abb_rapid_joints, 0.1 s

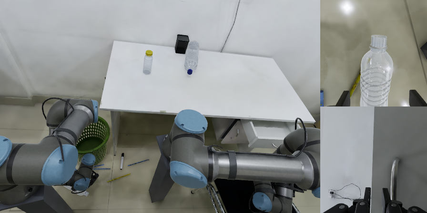R joints -202 -167 -97 -23 205 -13, -121 -888 669, 78 -48 39, 39 -9 -91, 18. L joints -104 -210 -96 25 107 114, 171 205 90, -12 32 -94, -75 59 30, 81. Camera -332 0 1478, 58 -29 -76, -28 -95 15
T_ROB_R: MoveAbsJ [-202.5,-167.2,-96.6,-23.4,205.0,-12.5], vmax, fine, tool0;
T_ROB_R: g_MoveTo 18.1;
T_ROB_L: MoveAbsJ [-104.4,-209.9,-95.8,25.2,107.1,113.6], vmax, fine, tool0;
T_ROB_L: g_MoveTo 80.6;

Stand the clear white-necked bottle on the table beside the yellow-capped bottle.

T_ROB_R: g_MoveTo 17.8;
T_ROB_L: MoveAbsJ [-104.5,-211.2,-92.8,21.9,107.9,113.3], vmax, fine, tool0;
T_ROB_L: g_MoveTo 79.9;
